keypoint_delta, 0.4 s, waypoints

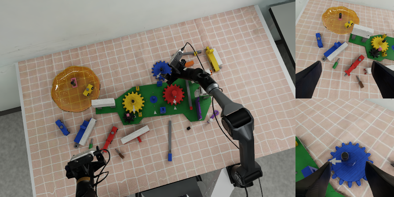R 96 1119 445, -60 71 38, 55 1 83, 59. L -232 930 26, -17 70 69, 93 -11 34, 89. Camera 1180, 0 97 26, 100 0 0

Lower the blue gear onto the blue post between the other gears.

R479530516500497504495497497 L500500500504500501495500498
